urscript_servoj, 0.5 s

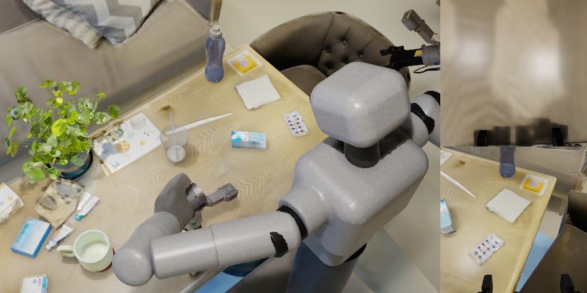R joints -51 30 76 -127 32 45 67, 260 -433 317, 76 31 -57, 39 -92 1, 70. L joints -87 64 128 -116 -27 42 -33, 276 254 12, 1 -9 -100, -100 -1 -1, 69. Camera -311 648 1521, 44 -36 -83, -64 -77 0
servoj([-0.8926, 0.5267, 1.3271, -2.2247, 0.5565, 0.7785, 1.1743]) # right
rq_move(0) # right
servoj([-1.5193, 1.1216, 2.2285, -2.0246, -0.4667, 0.7251, -0.5806]) # left
rq_move(5) # left

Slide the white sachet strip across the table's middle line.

servoj([-1.5300, 1.1380, 2.2409, -2.0225, -0.4537, 0.7244, -0.5944]) # left
rq_move(9) # left
